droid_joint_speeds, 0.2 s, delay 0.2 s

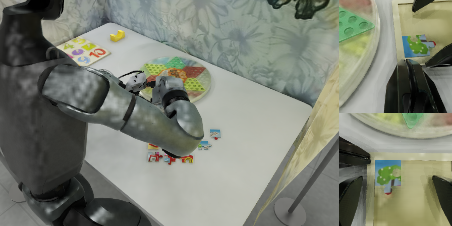R joints -50 -47 44 -14 74 56 -18, 279 -72 20, 42 36 -84, 63 -77 -2, 74. L joints -21 14 -24 -14 6 44 -34, 273 -22 13, 45 -69 -56, -84 -55 -1, 0. Camera -156 -451 579, 55 46 -70, 64 -77 0

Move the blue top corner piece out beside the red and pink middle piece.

[0.01, 0.00, 0.00, -0.01, 0.00, -0.01, 0.00, 0.09, 0.00, 0.00, 0.00, 0.00, 0.00, 0.00, 0.00, 1.00]
